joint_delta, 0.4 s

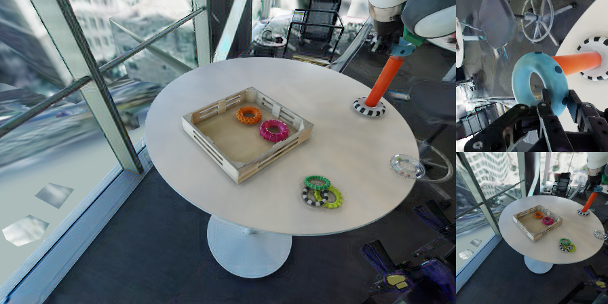R joints 11 20 -17 -110 -53 127 23, 635 -195 237, 10 -72 -69, -10 68 -73, 27. Camera 290 524 479, 60 -34 -73, -48 -88 1

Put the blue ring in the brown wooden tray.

R524462527461515519478482
